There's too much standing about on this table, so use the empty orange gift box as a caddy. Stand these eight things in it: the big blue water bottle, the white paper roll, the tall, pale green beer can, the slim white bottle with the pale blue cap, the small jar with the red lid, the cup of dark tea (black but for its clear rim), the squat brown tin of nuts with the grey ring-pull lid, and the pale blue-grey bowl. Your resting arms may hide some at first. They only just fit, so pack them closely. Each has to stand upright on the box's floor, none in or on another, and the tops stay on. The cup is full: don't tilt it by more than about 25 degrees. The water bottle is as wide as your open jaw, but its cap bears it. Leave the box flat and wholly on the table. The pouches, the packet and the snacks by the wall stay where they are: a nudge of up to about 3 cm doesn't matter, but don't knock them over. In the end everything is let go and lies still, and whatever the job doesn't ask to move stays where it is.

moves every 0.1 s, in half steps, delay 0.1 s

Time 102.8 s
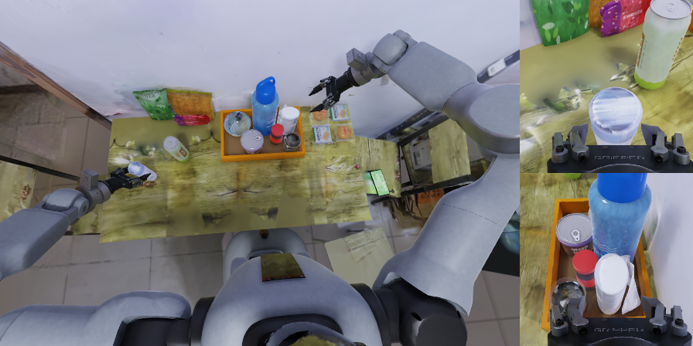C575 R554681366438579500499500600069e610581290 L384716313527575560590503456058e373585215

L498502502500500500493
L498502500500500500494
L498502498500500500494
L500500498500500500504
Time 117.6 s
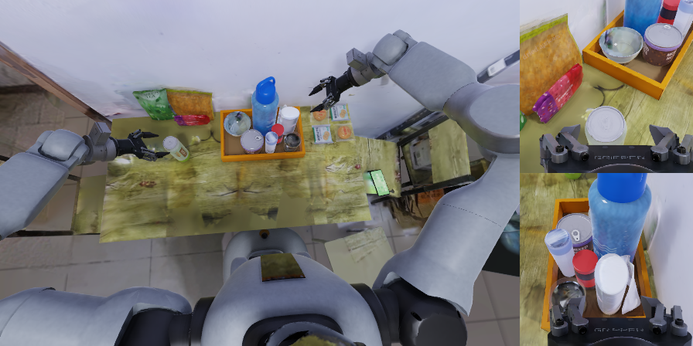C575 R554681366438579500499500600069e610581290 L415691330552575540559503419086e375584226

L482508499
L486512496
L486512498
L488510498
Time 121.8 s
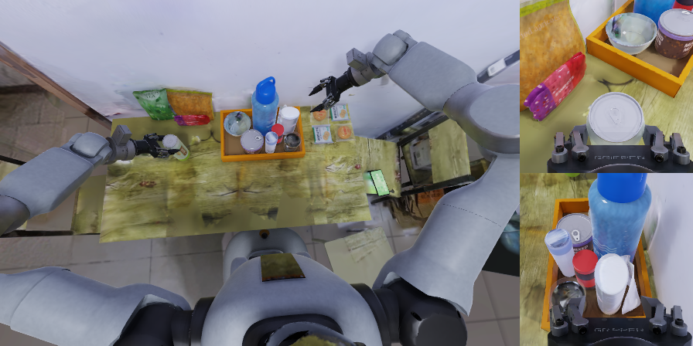C575 R554681366438579500499500600069e610581290 L421705336550576542561503421064e379586240

L573464510502492498490
L580466509500492498490
L555474508
L555474508502496498490
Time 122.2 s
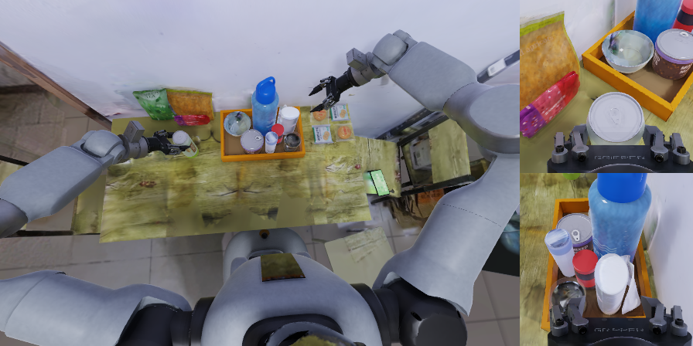C575 R554681366438579500499500600069e610581290 L433699338548576544566503425064e379583238

L561476511502490500490
L583468512502492498490
L561474509
L555478508502496498490e503502506
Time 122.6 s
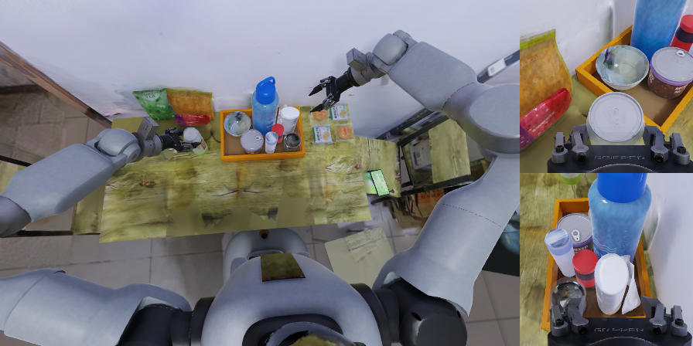C575 R554681366438579500499500600069e610581290 L444696339545576547570503429064e380582240

L561480511502490500490e504502513
L583474510502490498490
L560482504
L556490504502496498490
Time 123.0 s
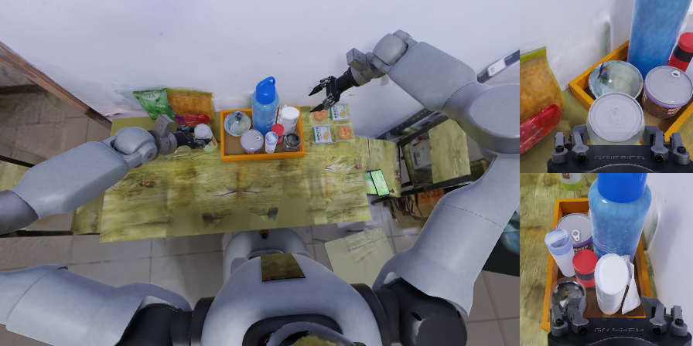C575 R554681366438579500499500600069e610581290 L455692341542576551575503434064e382581243

L557496508502490498490
L568492505500494498490
L548492505500496498490
L533496507
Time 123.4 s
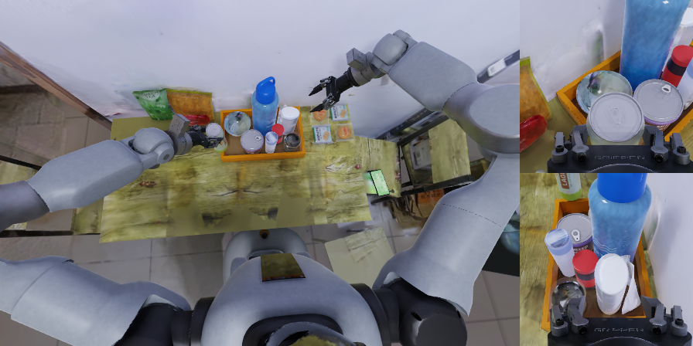C575 R554681366438579500499500600069e610581290 L466692342539576553578503438064e385580249

L531500506502496500490
L533500507
L529498506
L520498505502498498490
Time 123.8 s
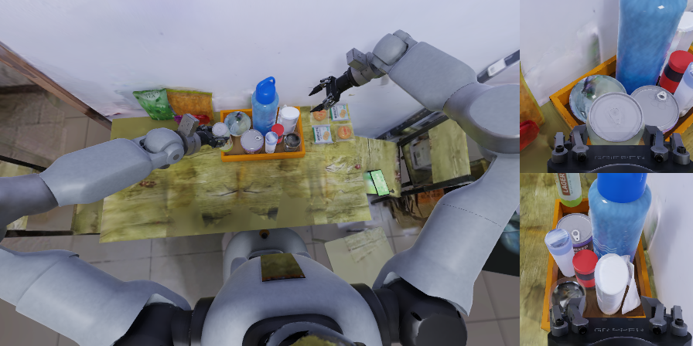C575 R554681366438579500499500600069e610581290 L471693343538576553580503440064e387580253

L515496506
L516496504
L518498504502498500490
L517498506
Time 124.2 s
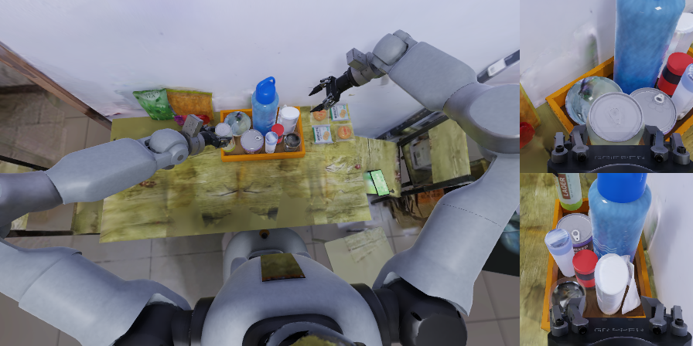C575 R554681366438579500499500600069e610581290 L473694344537576554581503441064e388581255

L518498504
L511496506
L507494505
L505492505
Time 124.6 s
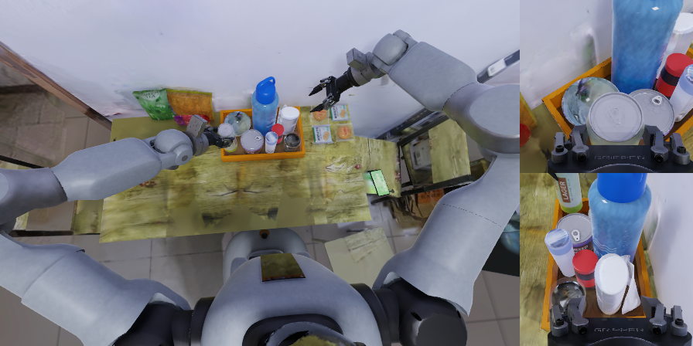C575 R554681366438579500499500600069e610581290 L475694344536576554581503441064e390581257

L503494505
L503494505
L503494505
L502496502
hold
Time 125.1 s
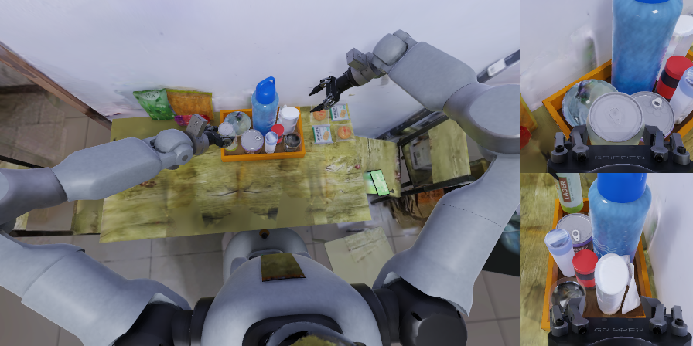C575 R554681366438579500499500600069e610581290 L476694344537575555581503441064e390581257

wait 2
L504508503
L510516503
L508534499
L502542500
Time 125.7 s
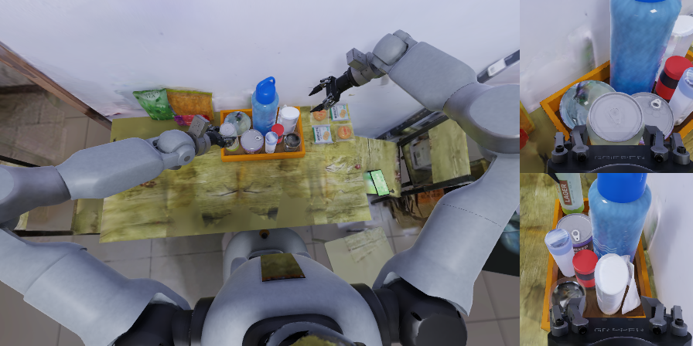C575 R554681366438579500499500600069e610581290 L477695345537575555581503441064e391582258

L496542499
L494526499
L494524499500498500504
L498524500
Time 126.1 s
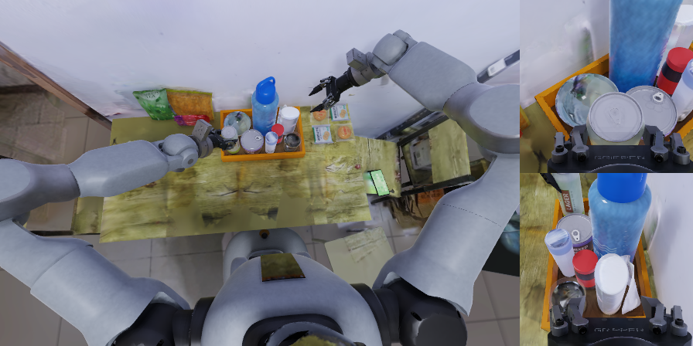C575 R554681366438579500499500600069e610581290 L478701345537575555581503441064e392584261

L496526497
L498520500
L496518499
L496516497
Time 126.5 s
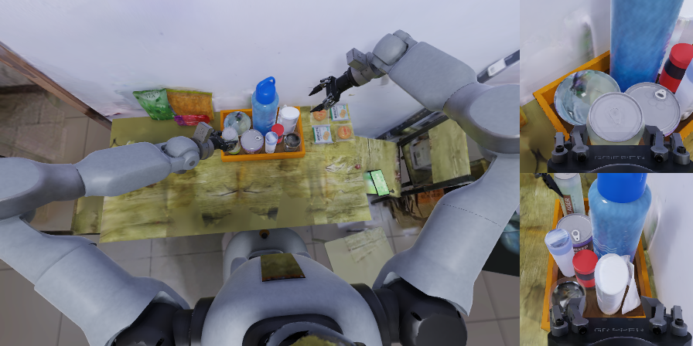C575 R554681366438579500499500600069e610581290 L478705345537575555581503442064e393586263

L496516499
L496516499
L496514499
L496510497
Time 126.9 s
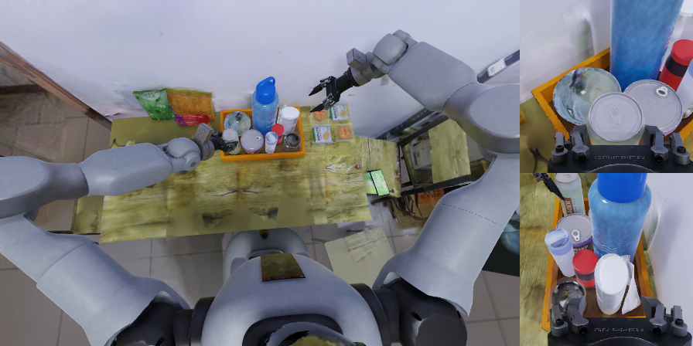C575 R554681366438579500499500600069e610581290 L478707345537575555581503442064e393587263

L498506498
L498504498
L498504498
L498504498
L498504498
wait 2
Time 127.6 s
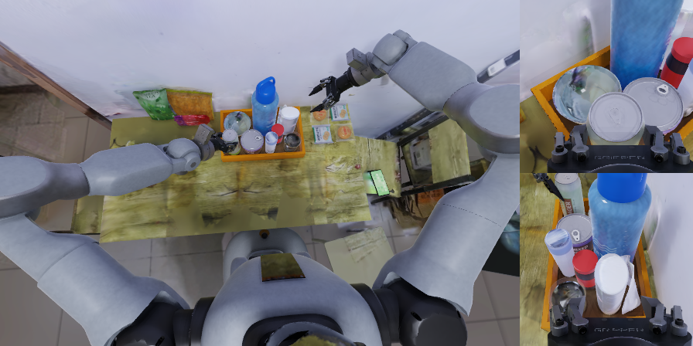C575 R554681366438579500499500600069e610581290 L477708345537575555581503442064e393588264

hold
hold
L498500500500500500514
L498498498500500500514
L495490491498500500511
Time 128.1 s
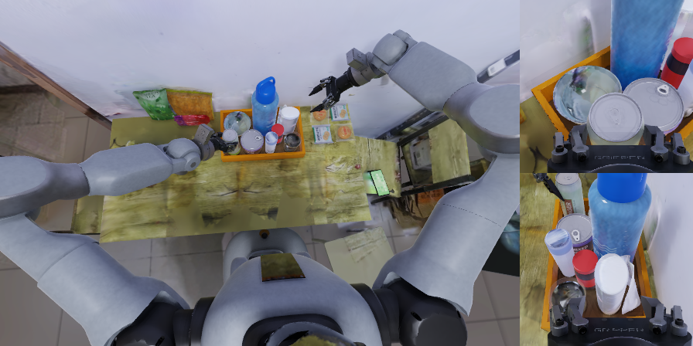C575 R554681366438579500499500600069e610581290 L477708345537574556581503442069e393587263

L490484482
L484472471
L477464460
L471446449
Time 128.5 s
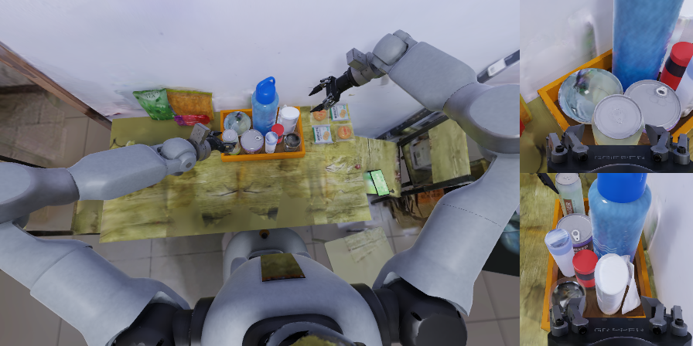C575 R554681366438579500499500600069e610581290 L475702343537574556581503442076e389585258

L466432439
L467424433
L469422431
L484454455
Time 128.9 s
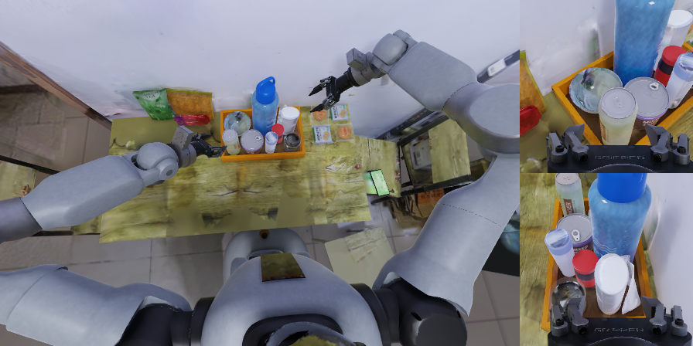C575 R554681366438579500499500600069e610581290 L467688332536575556581504442076e381581241

L501488480
L501506490
L501506492
L501506492
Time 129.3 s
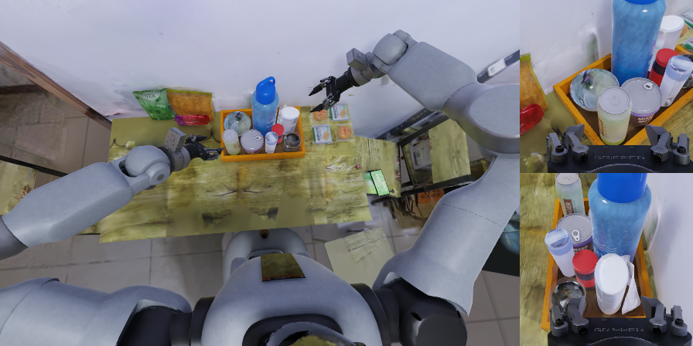C575 R554681366438579500499500600069e610581290 L466683329537574556581503442076e378582233

L499506492
L499506494
hold
hold
hold
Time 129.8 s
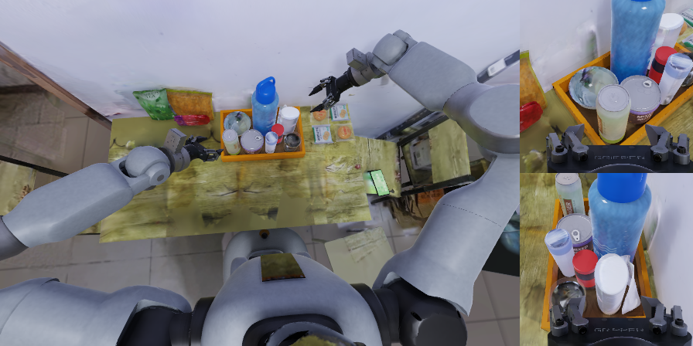C575 R554681366438579500499500600069e610581290 L466684329537575555581503442076e378582233

hold
hold
hold
hold
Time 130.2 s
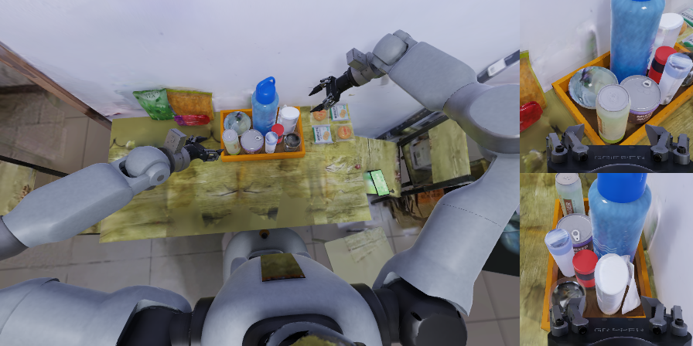C575 R554681366438579500499500600069e610581290 L466684328537575555581503442076e378582233

hold
hold
hold
hold
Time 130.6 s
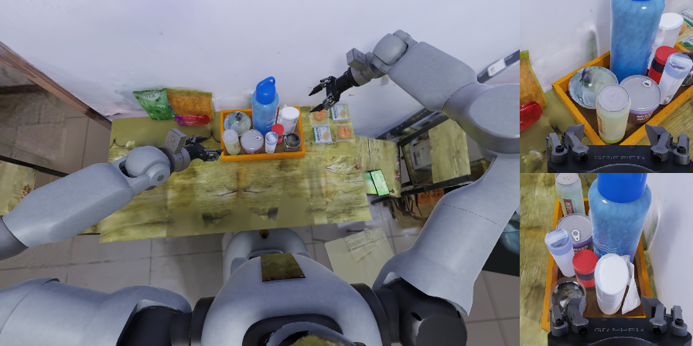C575 R554681366438579500499500600069e610581290 L466684328537575555581503442076e378582233

hold
hold
hold
hold
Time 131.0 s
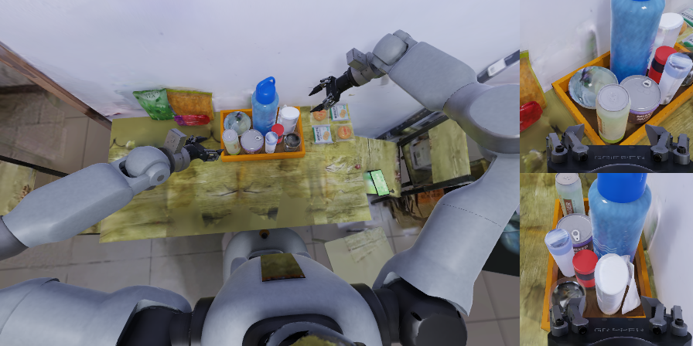C575 R554681366438579500499500600069e610581290 L466684328537575555581503442076e378582233

done
